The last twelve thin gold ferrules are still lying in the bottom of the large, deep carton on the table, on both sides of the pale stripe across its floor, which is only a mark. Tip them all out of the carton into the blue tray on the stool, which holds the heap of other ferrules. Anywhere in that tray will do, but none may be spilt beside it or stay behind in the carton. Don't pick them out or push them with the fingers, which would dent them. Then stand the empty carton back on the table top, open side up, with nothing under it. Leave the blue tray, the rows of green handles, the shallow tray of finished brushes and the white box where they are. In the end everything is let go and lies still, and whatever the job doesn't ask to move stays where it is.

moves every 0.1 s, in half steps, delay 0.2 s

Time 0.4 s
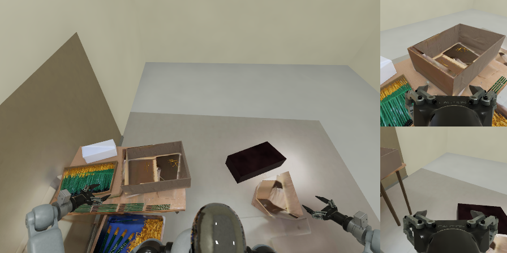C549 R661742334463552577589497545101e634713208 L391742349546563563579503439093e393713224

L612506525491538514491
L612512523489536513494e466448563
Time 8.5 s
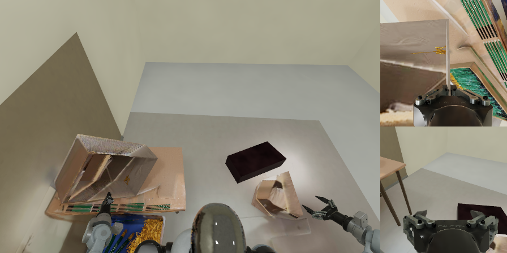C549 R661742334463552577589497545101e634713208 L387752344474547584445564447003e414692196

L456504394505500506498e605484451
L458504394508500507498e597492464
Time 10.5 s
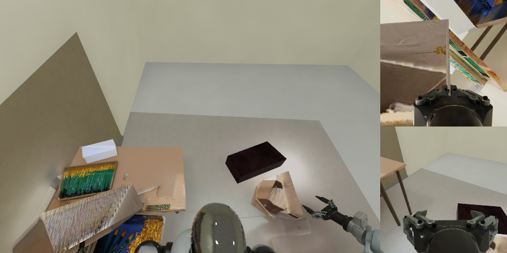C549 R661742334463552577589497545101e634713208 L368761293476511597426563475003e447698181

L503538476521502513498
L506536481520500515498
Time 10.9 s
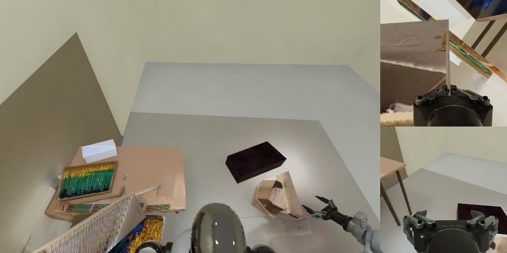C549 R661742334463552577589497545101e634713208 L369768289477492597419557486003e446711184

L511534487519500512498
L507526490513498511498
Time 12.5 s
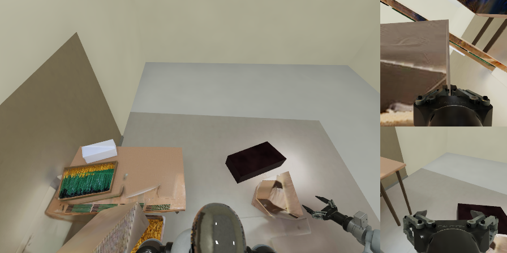C549 R661742334463552577589497545101e634713208 L371775285478474594413549494003e446728189

L489450528472502481498
L495448536473502479498e462360488
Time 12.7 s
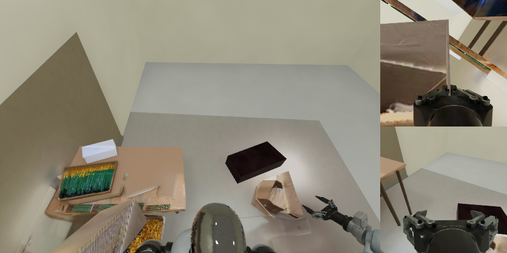C549 R661742334463552577589497545101e634713208 L369773285475485596417555487003e445717186

L503446543472502481498e460354500
L511446552471502480498
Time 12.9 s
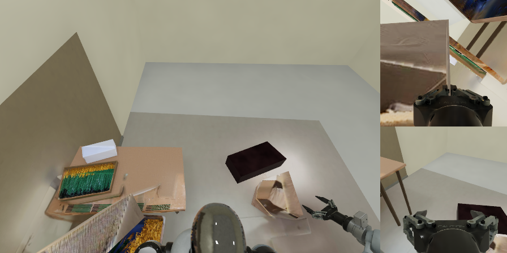C549 R661742334463552577589497545101e634713208 L367770287474495597421558482003e443708183

L523444568471500480498
L530444583472498483498
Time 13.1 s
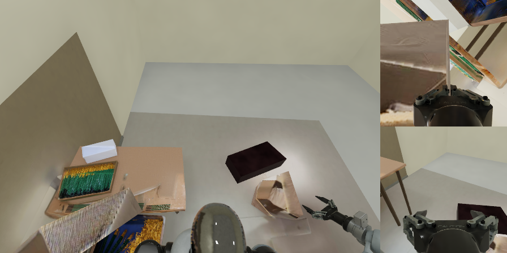C549 R661742334463552577589497545101e634713208 L366764291473512596427563472003e438689184

L548454601476500484498e508450509
L556464610480500485498e504490501
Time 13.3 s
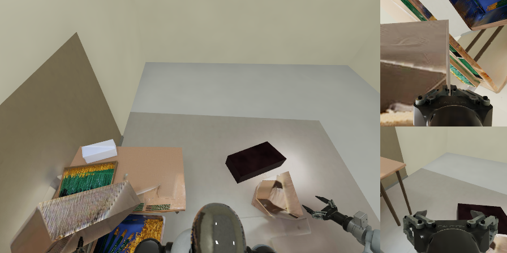C549 R661742334463552577589497545101e634713208 L367759297473525593433564463003e437677185

L555470612487498489498
L557482612490498493498
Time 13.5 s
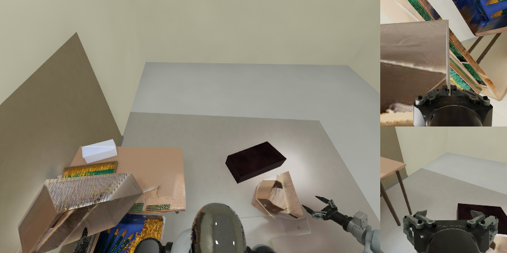C549 R661742334463552577589497545101e634713208 L371756306473536589438564455003e437672187

L552490613494500494498e444566512
L548490614495500494498e434592517
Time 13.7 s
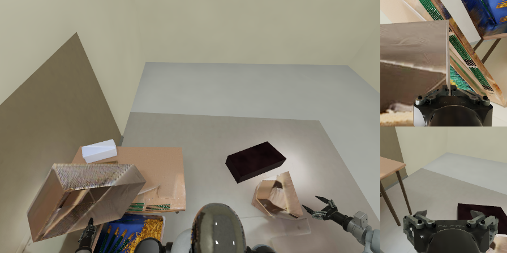C549 R661742334463552577589497545101e634713208 L376755317472542586441564450003e433673188

L544484614499498496498
L546482613499498496498
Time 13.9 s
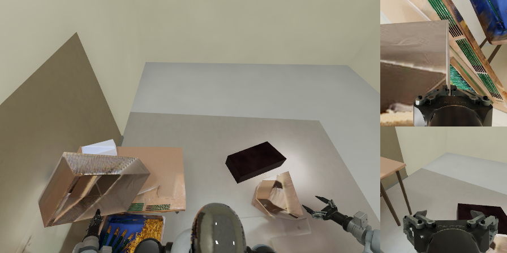C549 R661742334463552577589497545101e634713208 L380755328473546584444564447003e426679190

L549482610496498492498
L550480608496498492498
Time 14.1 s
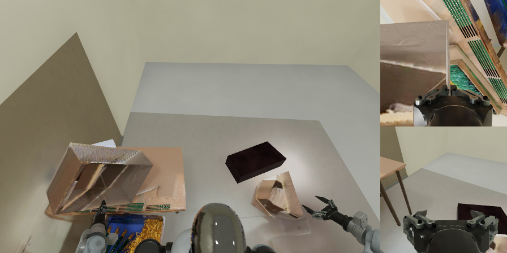C549 R661742334463552577589497545101e634713208 L383755336472548583446564445003e420685193

L561476601492498491498
L569476593489498488498
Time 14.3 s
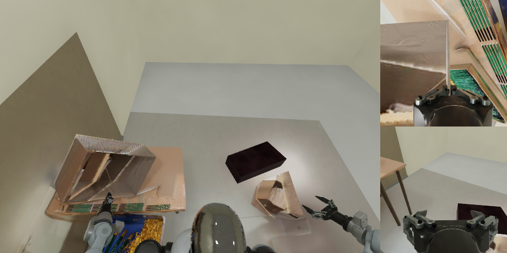C549 R661742334463552577589497545101e634713208 L389754350472552581450564442003e405690204

L584468581486498485498
L590468566483496482498
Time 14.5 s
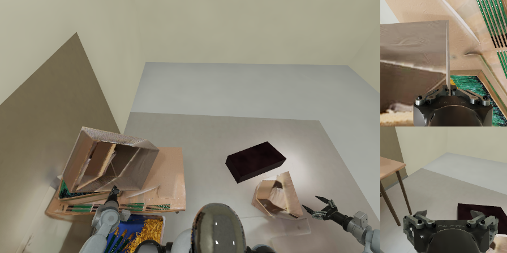C549 R661742334463552577589497545101e634713208 L396753359473557578454563438003e395693217

L592468546481498479498
L590472528480498477498
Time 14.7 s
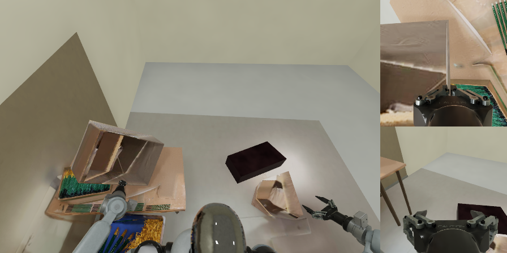C549 R661742334463552577589497545101e634713208 L402752364475563574458562434003e388695227

L580474513479496474498
L576478505479498474498
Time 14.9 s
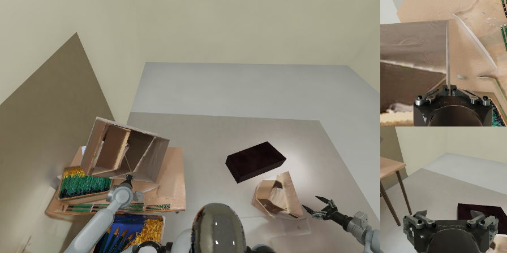C549 R661742334463552577589497545101e634713208 L416750369482573566466558426003e382695244

L568484498480498477498
L564488495480496477498
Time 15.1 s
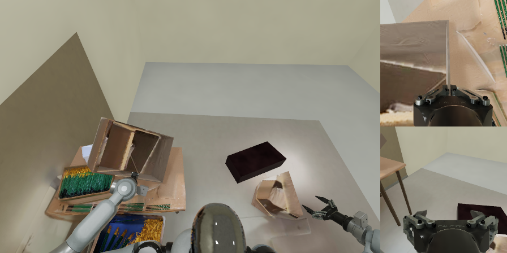C549 R661742334463552577589497545101e634713208 L425748368489581558472554420003e380695254

L561492494479496474498
L556496495479496473498
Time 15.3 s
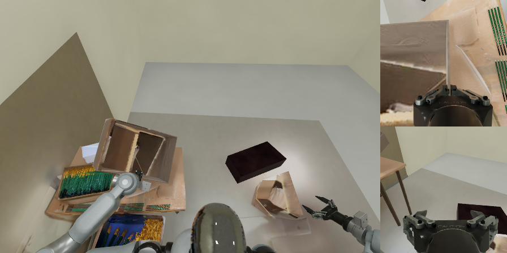C549 R661742334463552577589497545101e634713208 L431748367495585552476550417003e379694260

L550502495479492473498
L547506496479492474498
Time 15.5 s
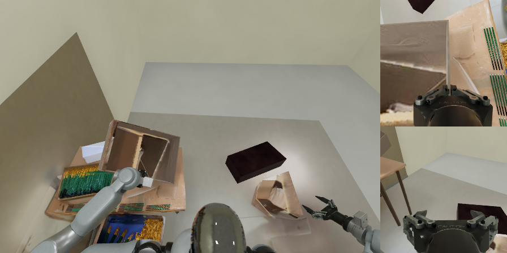C549 R661742334463552577589497545101e634713208 L440748365505591542483542411003e379693267

L542512499479492474498
L538518499479492473498
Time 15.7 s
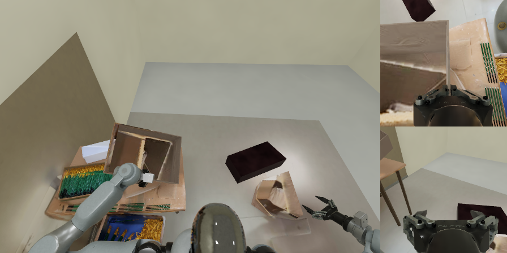C549 R661742334463552577589497545101e634713208 L445748364512592536489538408003e379692270

L532524504481490473498
L531530508481488473498
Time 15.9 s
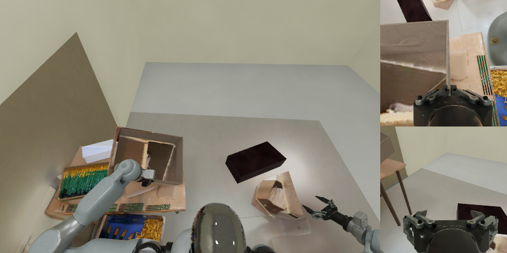C549 R661742334463552577589497545101e634713208 L451750362523594526495528404003e379691274

L533538508481488473498
L531544510481488473498
